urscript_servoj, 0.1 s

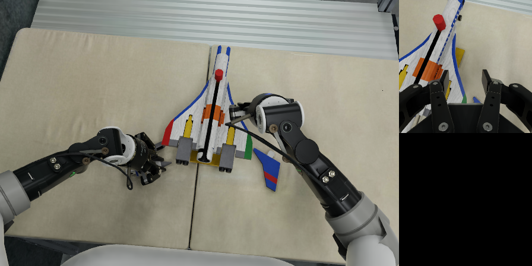R joints -43 -17 42 -92 54 32 77, 510 -116 186, 53 16 -83, 25 -97 -3, 53. L joints -46 30 -74 -76 -41 -25 -43, 403 101 20, 12 -40 -91, 96 28 0, 26. Camera 98 -28 962, 39 3 -92, 8 -100 0
servoj([-0.7531, -0.3014, 0.7397, -1.5985, 0.9379, 0.5547, 1.3480]) # right
rq_move(104) # right
servoj([-0.7951, 0.5177, -1.2872, -1.3268, -0.7210, -0.4299, -0.7585]) # left
rq_move(181) # left

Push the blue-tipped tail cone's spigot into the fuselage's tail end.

servoj([-0.7312, -0.3437, 0.7369, -1.6262, 0.9291, 0.5920, 1.4244]) # right
rq_move(100) # right
servoj([-0.7888, 0.5130, -1.2883, -1.3404, -0.7188, -0.4141, -0.7671]) # left
rq_move(255) # left
